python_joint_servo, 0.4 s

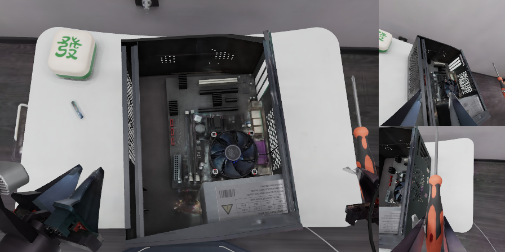R joints 13 41 44 -54 -1 9, 213 -256 247, 59 16 -79, 9 -99 -13, 23. L joints -60 36 30 -19 -32 -47, 210 129 287, 82 -41 -40, -16 -83 53, 37. Camera 158 5 706, 27 -2 -96, -1 -100 1
right.servo_j([0.235, 0.718, 0.773, -0.941, -0.014, 0.165])
right.gripper.move(0.023)
left.servo_j([-1.040, 0.624, 0.528, -0.338, -0.551, -0.824])
left.gripper.move(0.037)

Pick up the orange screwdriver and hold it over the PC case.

right.servo_j([0.676, 0.886, 0.968, -0.957, 0.015, 0.232])
right.gripper.move(0.000)
left.servo_j([-1.239, 0.772, 0.560, -0.123, -0.502, -1.223])
